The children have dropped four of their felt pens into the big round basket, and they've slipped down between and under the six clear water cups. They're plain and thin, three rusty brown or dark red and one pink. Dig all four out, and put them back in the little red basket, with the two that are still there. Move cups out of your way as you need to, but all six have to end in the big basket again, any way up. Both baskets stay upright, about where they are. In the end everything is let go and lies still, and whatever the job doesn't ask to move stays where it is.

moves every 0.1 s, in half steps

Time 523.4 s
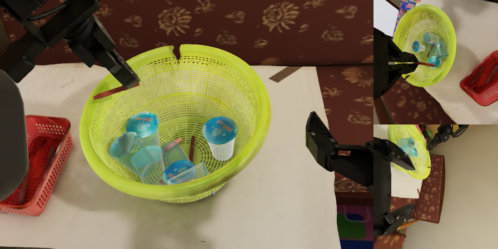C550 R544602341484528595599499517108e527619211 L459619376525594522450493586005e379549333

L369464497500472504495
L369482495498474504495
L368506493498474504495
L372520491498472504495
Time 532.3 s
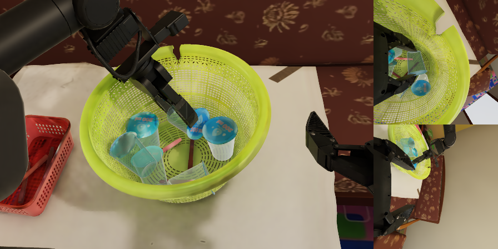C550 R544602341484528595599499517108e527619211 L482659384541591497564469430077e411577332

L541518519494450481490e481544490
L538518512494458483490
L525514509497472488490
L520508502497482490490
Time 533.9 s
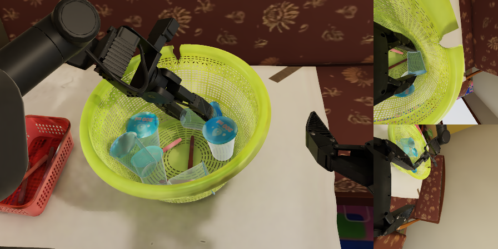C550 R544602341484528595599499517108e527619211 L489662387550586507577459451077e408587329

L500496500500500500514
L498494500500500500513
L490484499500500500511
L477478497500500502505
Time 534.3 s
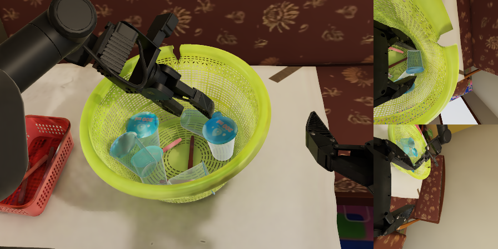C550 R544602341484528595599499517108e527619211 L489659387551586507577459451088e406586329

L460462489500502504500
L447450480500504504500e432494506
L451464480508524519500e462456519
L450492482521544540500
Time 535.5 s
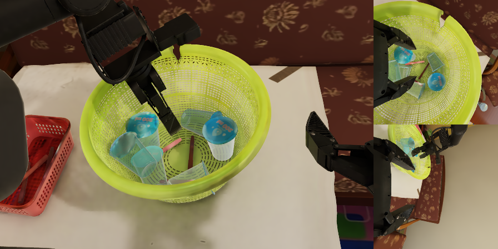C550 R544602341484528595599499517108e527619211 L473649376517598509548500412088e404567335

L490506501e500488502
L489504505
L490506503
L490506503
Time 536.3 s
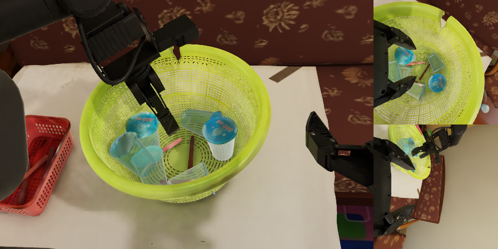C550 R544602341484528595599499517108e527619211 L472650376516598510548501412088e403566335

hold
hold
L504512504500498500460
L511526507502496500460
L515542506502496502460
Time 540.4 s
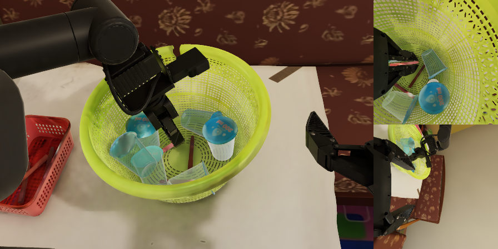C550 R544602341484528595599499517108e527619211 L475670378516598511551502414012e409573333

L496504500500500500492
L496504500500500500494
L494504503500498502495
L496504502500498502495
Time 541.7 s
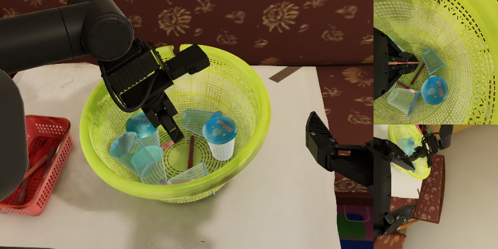C550 R544602341484528595599499517108e527619211 L476666377518598512547502412006e407571334

L530452496501506488494
L535450504502502486494
L542444517504492479494
L549440524503486475494
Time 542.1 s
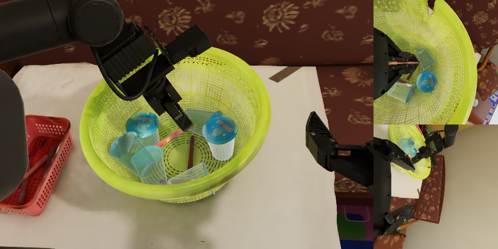C550 R544602341484528595599499517108e527619211 L484656379529594514548498412006e403569334

L534450516494476481494
L522464499484468488494
L513468494483466492494
L515466490481466490494
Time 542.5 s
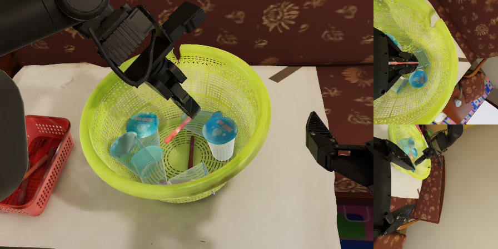C550 R544602341484528595599499517108e527619211 L487648380533593513566487426006e403570334

L513466488481466490494
L511466491483466490494
L507480493489480493494
L505492495496494496494
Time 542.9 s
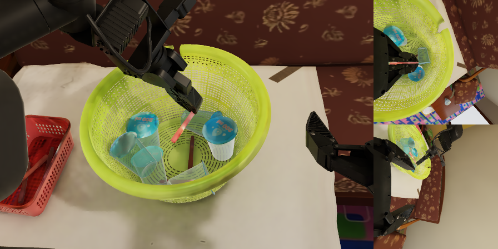C550 R544602341484528595599499517108e527619211 L488644378535593511577478440006e402572334

L506496497
L506496497
L506496497
L504496498
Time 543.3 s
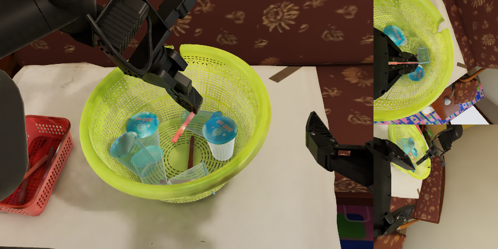C550 R544602341484528595599499517108e527619211 L489643378535593511577478441006e402573334

L504496498
hold
hold
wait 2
L488486499
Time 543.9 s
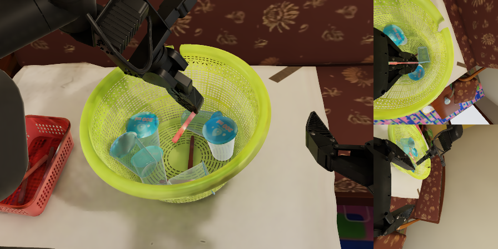C550 R544602341484528595599499517108e527619211 L489643378536593510577477441006e400572334

L477472497502498500494
L449440498504494504494
L433416492504492504494
L415406494506490503494
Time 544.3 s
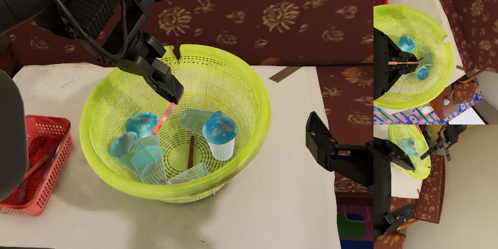C550 R544602341484528595599499517108e527619211 L478630376534593513580479444006e389570334

L404410491506490503494
L390426487508490503494
L380440488509490505494e385456467
L371468485507490505494e386462457
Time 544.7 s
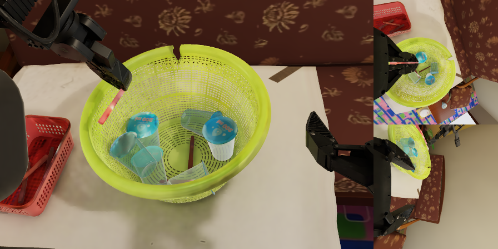C550 R544602341484528595599499517108e527619211 L459618373531593519584482449006e370564330

L368482487507490505494
L365504482505490505494
L367512483505490505494
L371534483505488505494
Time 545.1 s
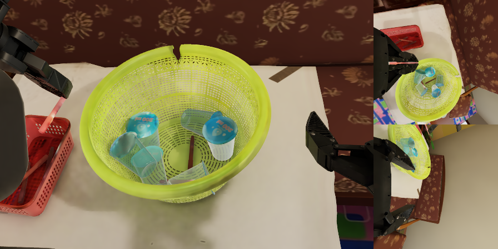C550 R544602341484528595599499517108e527619211 L429617370525593525589488455006e347562316

L375550485505488505494
L391576483505488505494e432508421
L403592483505488505494e445510426
L421612481503490506494
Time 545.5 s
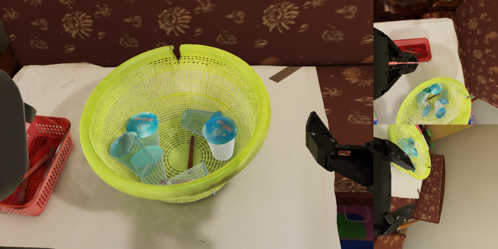C550 R544602341484528595599499517108e527619211 L410630369521593531592492462006e335563303

L434622484503490506494
L448618482500490504494
L455612481498492504494
L472594487
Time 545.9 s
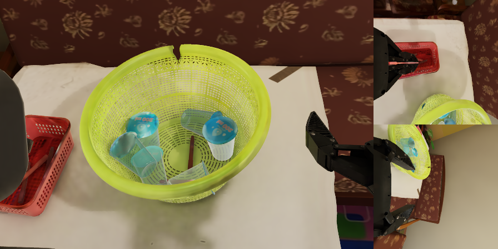C550 R544602341484528595599499517108e527619211 L399654367516592535595496468006e331569295

L487580489
L495554495
L499538494
L500518498
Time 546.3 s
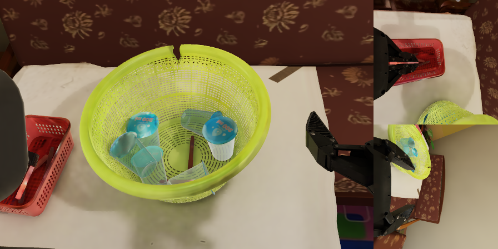C550 R544602341484528595599499517108e527619211 L398663366515593535595496468006e332572295

L498508498
L498504498
L498504498
L498504498
L498502500
L498502500
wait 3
L500492498500504500518
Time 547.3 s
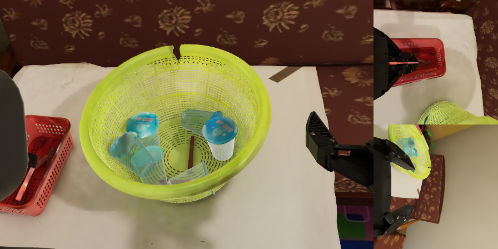C550 R544602341484528595599499517108e527619211 L398664366515593534595496468007e332572295

L500484498500506500518
L498448502500528504515
L500420504501548508506
L498390516503560510500
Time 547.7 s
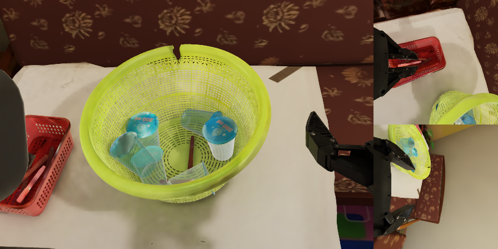C550 R544602341484528595599499517108e527619211 L398654364520594527583498445022e332568297

L502382514501566510500
L506388517503568510500
L514402512503570510500
L529416503501574512500
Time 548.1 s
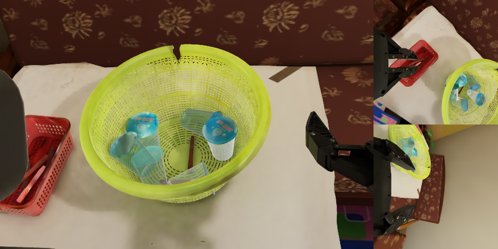C550 R544602341484528595599499517108e527619211 L399637366524595517551502414022e334560302

L538420498500580514500e515440524
L556426493498586516500e524436533
L564434492498588518500e533440538
L578450493500584516500
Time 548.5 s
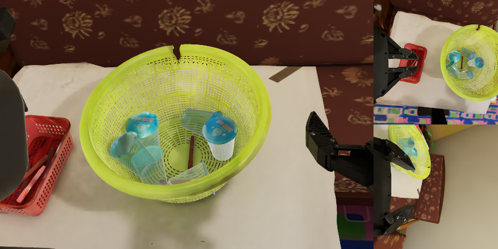C550 R544602341484528595599499517108e527619211 L408625365522597504505503400022e338551307

L584466496503574512500
L598478498507570507500
L611486499511570505500
L612494497511570505500
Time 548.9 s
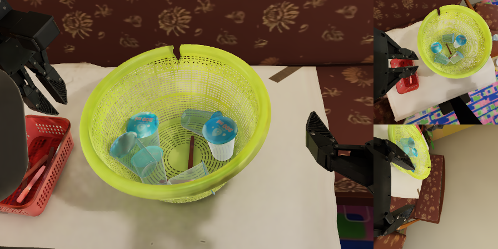C550 R544602341484528595599499517108e527619211 L431620364516599499448507415022e351546319

L608498495511570505500
L608500495511570505500
L608502495511570505500
L606506497511572505500
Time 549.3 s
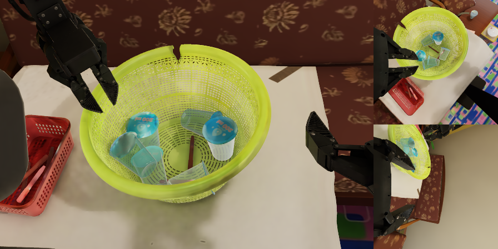C550 R544602341484528595599499517108e527619211 L453620363512599500412510453022e368544328

L602508498510572503500
L593518499510570503500
L583528500511570505500
L574558499506546503500
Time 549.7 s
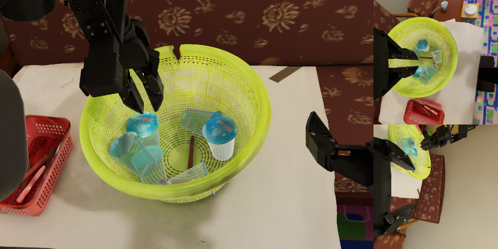C550 R544602341484528595599499517108e527619211 L472624363510600503400510501022e386548334

L568584500502522502500e576556513
L546614499500508500500e555574508
L534628496
L516622498
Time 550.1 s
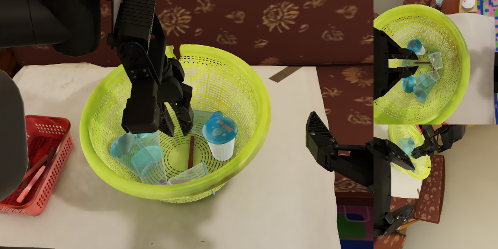C550 R544602341484528595599499517108e527619211 L481646364510599504401510508022e397559335

L510612497
L506588497
L504570496e519554492
L504544498e511544493
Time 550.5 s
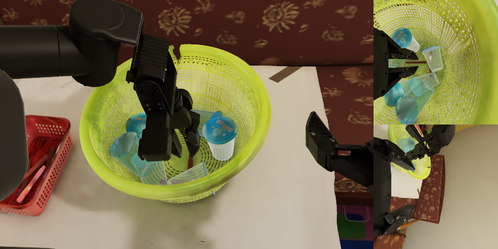C550 R544602341484528595599499517108e527619211 L482662364509600503401509508022e402569334

L505528495
L506510497
L504502500
hold
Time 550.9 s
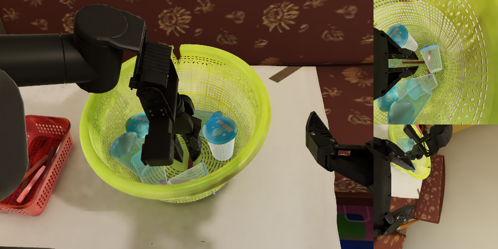C550 R544602341484528595599499517108e527619211 L482665364509600503401509507022e403572334

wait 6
L502504502
L502508504
L500510504
L498508504
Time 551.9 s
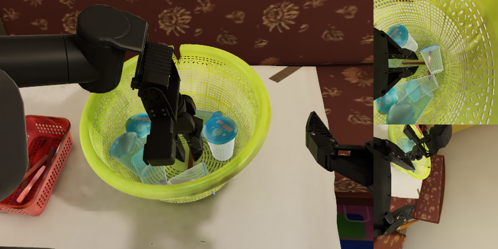C550 R544602341484528595599499517108e527619211 L483666364510599503401510507022e404573334

L498510502
L498512502498500502500e505522495
L498512500e503524494
L502512498
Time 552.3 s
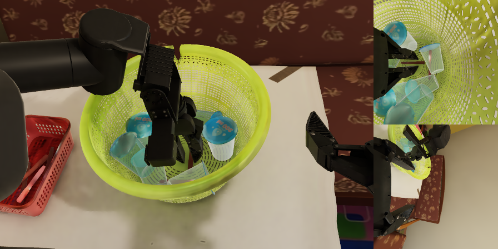C550 R544602341484528595599499517108e527619211 L483668365509600502401509507022e405576333

L502512498
L500510500
L500510500
L498512500
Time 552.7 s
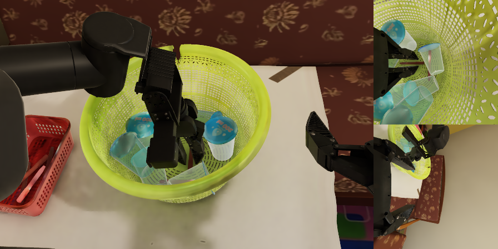C550 R544602341484528595599499517108e527619211 L483669365509600502401509507022e406576333

L498510498
L498506498e498514496
L500500500
hold
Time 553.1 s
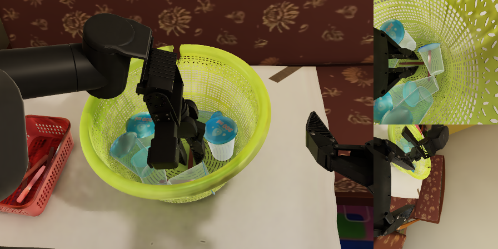C550 R544602341484528595599499517108e527619211 L483670365509600502401509508023e406578332

hold
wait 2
L498504500500500500494
L498506500500500500494
L500506500500500500489
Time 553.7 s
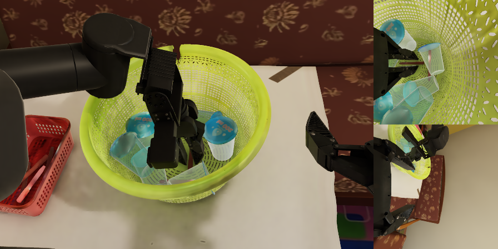C550 R544602341484528595599499517108e527619211 L483670365509600502401509508019e406578332

L500506500500500500489
L502506498500500500490
L502504496500500500492
L502504496500502500494
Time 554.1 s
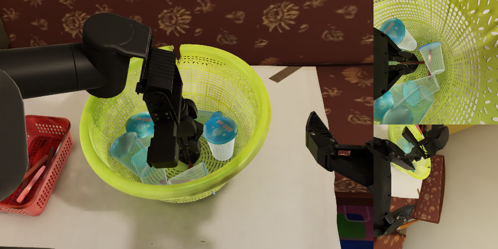C550 R544602341484528595599499517108e527619211 L483670365509600502401508507008e406578332

L502504496500502500495
L502504496500502500495
L502504496500500500495
L502490496500500500493
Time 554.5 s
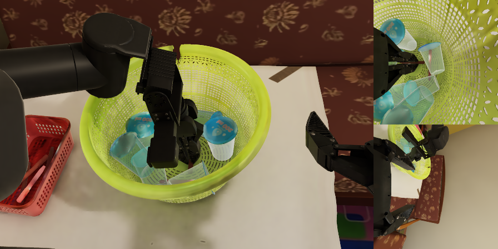C550 R544602341484528595599499517108e527619211 L483670365509600502401508507007e406578332

L500474496
L496462500
L496458504
L498454502
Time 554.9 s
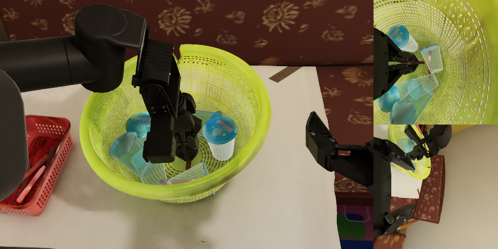C550 R544602341484528595599499517108e527619211 L482664364508600502401508508007e403575333

L496448502
L496432504
L494420503e472478505
L495412505e472476505
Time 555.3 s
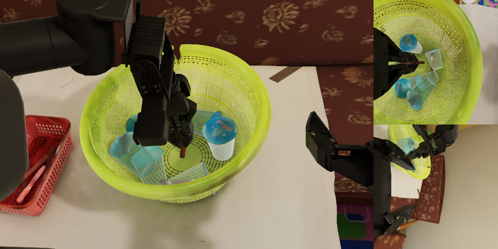C550 R544602341484528595599499517108e527619211 L481651364508600502401508508007e399571334

L496414500
L498446502
L500478504
hold
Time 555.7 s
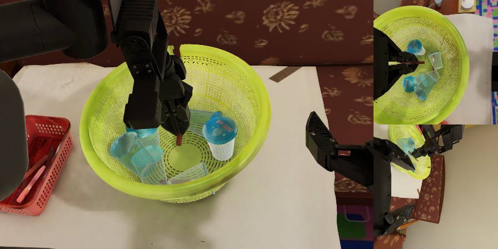C550 R544602341484528595599499517108e527619211 L481642364509600502401509508007e396568335

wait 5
L490486501
L482472500500498500493
L460440505500494502493
L444416503500492504493
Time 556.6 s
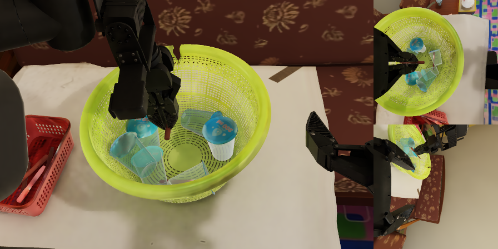C550 R544602341484528595599499517108e527619211 L476637363507600501400507506007e393566335

L425406509502490504493
L414410508501490506493
L396430510501488506493
L388444509503488506493e412452474
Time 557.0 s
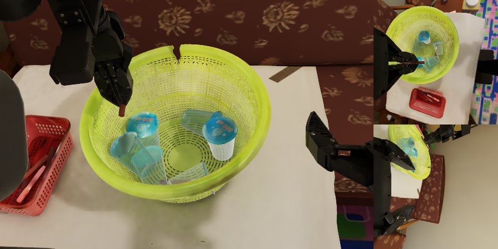C550 R544602341484528595599499517108e527619211 L455619365502600502400502497007e376557332

L378470508501488506493e409458466
L374486511501490506493
L372510507499490506493
L374522507499490506493
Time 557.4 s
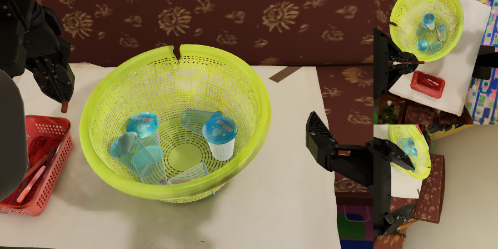C550 R544602341484528595599499517108e527619211 L430617367498600502401498489007e359553325

L382546506501490508493e435500457
L388564505499488508493e445504460
L404584503499488508493
L418598506499488506493
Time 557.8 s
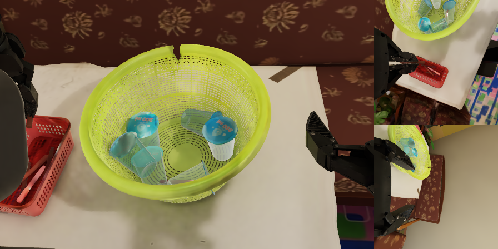C550 R544602341484528595599499517108e527619211 L409630369493600502402493481007e349555318

L433616498497490506493
L439620497497488506493
L453614495497490506493
L461604497497492506493
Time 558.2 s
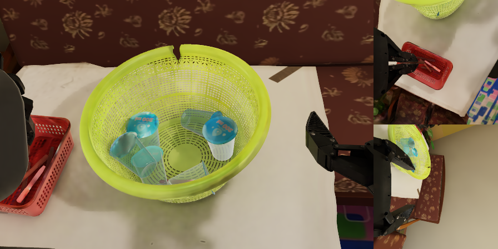C550 R544602341484528595599499517108e527619211 L398652369489599501404489474007e347562316

L479586496
L491572495
L500548498
L500534498
